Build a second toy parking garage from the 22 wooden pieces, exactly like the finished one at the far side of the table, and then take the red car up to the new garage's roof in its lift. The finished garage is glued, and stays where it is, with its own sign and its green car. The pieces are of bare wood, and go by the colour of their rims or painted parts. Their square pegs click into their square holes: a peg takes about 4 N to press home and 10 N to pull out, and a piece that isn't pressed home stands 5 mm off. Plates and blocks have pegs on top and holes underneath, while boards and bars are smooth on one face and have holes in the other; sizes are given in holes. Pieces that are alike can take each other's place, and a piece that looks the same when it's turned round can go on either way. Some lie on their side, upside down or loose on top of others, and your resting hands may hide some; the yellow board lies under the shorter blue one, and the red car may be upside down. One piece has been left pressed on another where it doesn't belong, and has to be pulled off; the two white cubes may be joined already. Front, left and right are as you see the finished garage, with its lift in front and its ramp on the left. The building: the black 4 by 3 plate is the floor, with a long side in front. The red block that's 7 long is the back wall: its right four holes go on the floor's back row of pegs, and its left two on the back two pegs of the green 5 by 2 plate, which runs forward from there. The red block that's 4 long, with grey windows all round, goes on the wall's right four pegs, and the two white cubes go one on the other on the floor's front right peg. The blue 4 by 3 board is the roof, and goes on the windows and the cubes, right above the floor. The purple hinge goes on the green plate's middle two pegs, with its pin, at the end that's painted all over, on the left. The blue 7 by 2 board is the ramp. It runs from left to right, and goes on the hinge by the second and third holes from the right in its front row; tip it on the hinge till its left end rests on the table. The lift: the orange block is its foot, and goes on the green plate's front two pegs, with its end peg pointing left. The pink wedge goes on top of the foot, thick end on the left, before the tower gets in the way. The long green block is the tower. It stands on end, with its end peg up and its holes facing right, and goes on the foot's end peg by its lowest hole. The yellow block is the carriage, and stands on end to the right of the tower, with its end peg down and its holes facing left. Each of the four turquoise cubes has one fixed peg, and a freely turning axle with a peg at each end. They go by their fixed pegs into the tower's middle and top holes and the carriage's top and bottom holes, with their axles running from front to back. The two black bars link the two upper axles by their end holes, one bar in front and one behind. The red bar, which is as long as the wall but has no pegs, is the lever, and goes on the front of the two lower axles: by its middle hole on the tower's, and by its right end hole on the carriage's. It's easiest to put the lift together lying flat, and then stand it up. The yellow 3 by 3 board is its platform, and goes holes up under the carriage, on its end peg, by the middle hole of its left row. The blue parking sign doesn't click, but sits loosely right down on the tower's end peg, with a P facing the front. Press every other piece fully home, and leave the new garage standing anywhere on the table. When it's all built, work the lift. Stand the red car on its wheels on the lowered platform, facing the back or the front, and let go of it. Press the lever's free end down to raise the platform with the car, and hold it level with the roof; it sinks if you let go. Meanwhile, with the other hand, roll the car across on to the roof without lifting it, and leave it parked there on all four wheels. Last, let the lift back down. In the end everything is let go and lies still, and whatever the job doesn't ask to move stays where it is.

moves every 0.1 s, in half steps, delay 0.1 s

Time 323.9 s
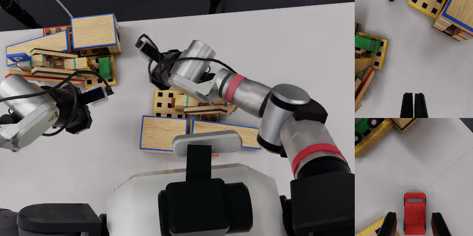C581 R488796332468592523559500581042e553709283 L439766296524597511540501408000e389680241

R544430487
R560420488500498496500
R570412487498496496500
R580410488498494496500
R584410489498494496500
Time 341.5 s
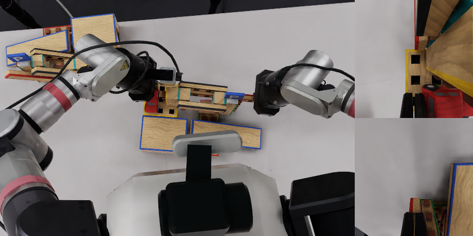C581 R554783309474597503489500401000e613690271 L484778316541591497494500400000e421701269

L496500477
L496500477
L496502479
L496502477
L498502478
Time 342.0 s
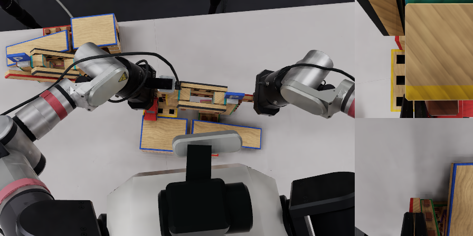C581 R554783309474597503489500401000e613690271 L483778310540591497494500400000e418702265

L498500478
L496500477
L496502477
L496502477
L496500479
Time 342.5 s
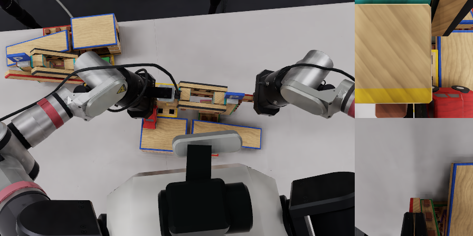C581 R554783309474597503489500401000e613690271 L483778305540591497494500400000e415702262

L496500479
L498500482
L498502484
L497502488
L497500490
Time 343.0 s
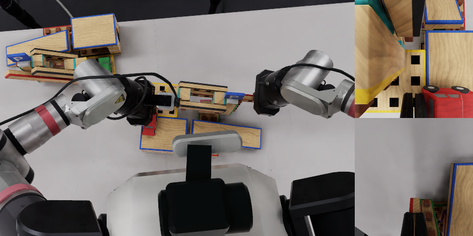C581 R554783309474597503489500401000e613690271 L483778300540591497494500400000e412702259

L499500492
L499500490
L497500490
L497500490
L497502492
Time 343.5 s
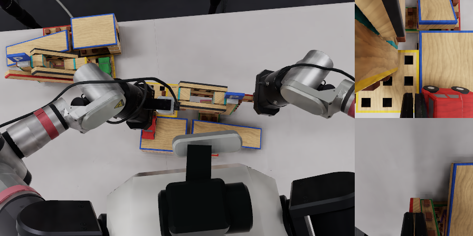C581 R554783309474597503489500401000e613690271 L482778298540591497494500400000e411702258

L499502492
L499500494
L498500496
hold
hold
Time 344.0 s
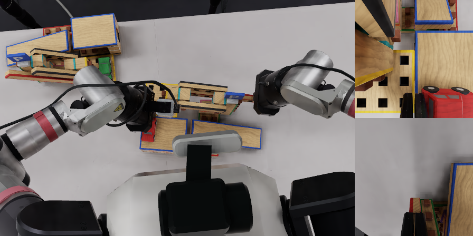C581 R554783309474597503489500401000e613690271 L482778296540591497494500400000e411702257

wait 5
L500500502
L499500506
L501492512
L502482516
R500498500 L502462516
L501448512
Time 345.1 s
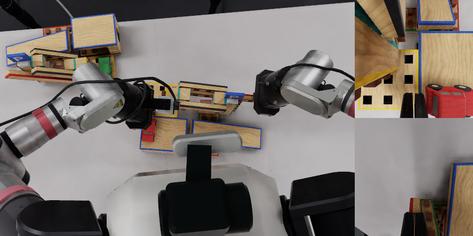C581 R554783309474597503489500401000e613690272 L482776298540591497494499400000e410701258

R500492500 L499442510502500498514
R500484500 L495442506502500498509
R498476500 L484450502500500500521
R498470500 L478460502500500500515
R496468500 L470470499500500500526
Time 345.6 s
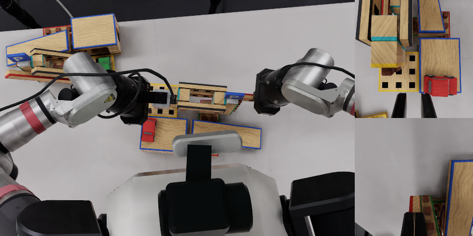C581 R553779309474597503489500401000e614688272 L480763299541591497494500400019e406695259

R496468500 L466474496500500500518
R492468499 L464476496500500502527
R490470499 L466476496500500500519
R490470501 L468478495502502500521
R488470501 L470480497502500500513
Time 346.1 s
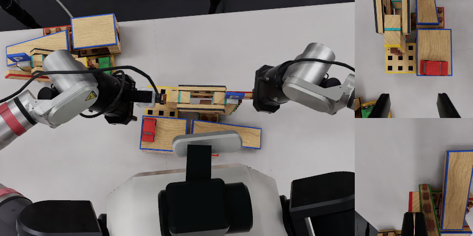C581 R551771310474597503489500401000e615684273 L471756298541591497494500400060e400689256

R486472501 L480484498500500500507
R486474501 L488490499
R486476501 L494494499
R486478501
R486482501
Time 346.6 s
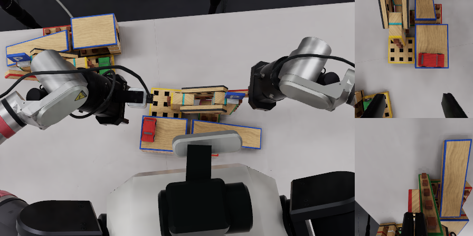C581 R547764310474597503489500401000e614682275 L467754298541591498494500400070e397686254

R486484501
R488482499
R490480499
R494470499
R496462502
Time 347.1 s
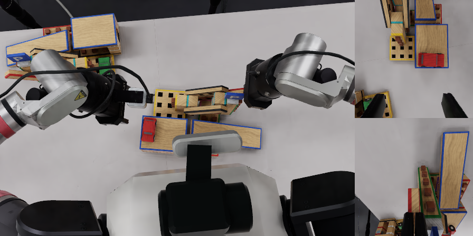C581 R543759310474597503489500401000e614681276 L467753298541591498494500400070e397686254

R504458502500500500514
R512458501500500500510
R524466505502500500523
R532476505502500500516
R538486504500500498526
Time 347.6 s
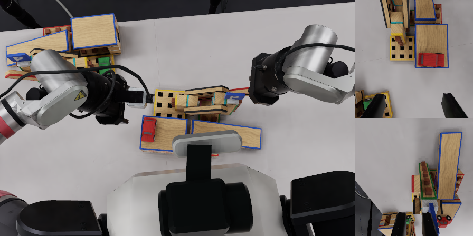C581 R546750311474596504489501401022e616675276 L467753298541591498494500400070e397686254

R540488504498500498518
R542490504498500500526
R544490507500502500518e518480478
R540490504500502500520
R536492504500502500512
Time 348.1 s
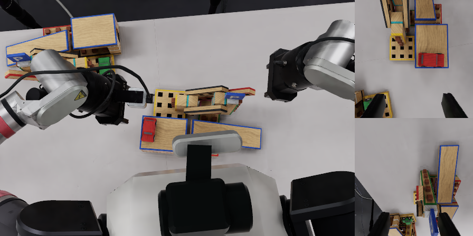C581 R556746312474596503490501401062e621668272 L467753298541591498494500400070e397686254

R526494503500502498506
R518496502
R508498499
R506502499
R502502498
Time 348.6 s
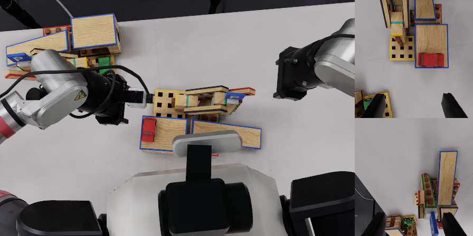C581 R560745313474597504489501401070e622665270 L467753298541591498494500400070e397686254

hold
hold
hold
hold
hold
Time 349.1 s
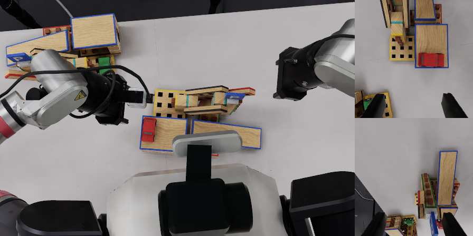C581 R560745313474597504489501401070e622665270 L467753298541591498494500400070e397686254

hold
hold
hold
hold
hold
